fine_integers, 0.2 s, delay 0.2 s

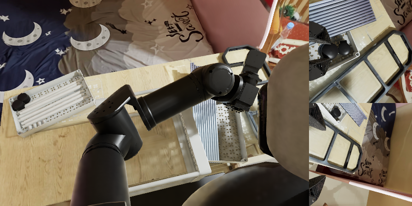R 367 -444 192, 73 32 -60, 37 -93 -4, 92. L 372 -186 92, 35 -30 -89, -63 -78 2, 28. Camera 82 159 767, 44 -10 -89, -21 -98 0
36718,-44422,19161,-26009,-4758,-12844,9240,37239,-18569,9175,27286,-9620,6584,2801

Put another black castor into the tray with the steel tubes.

36718,-44422,19160,-26009,-4758,-12844,9240,36244,-18939,6569,27239,-9944,6767,0
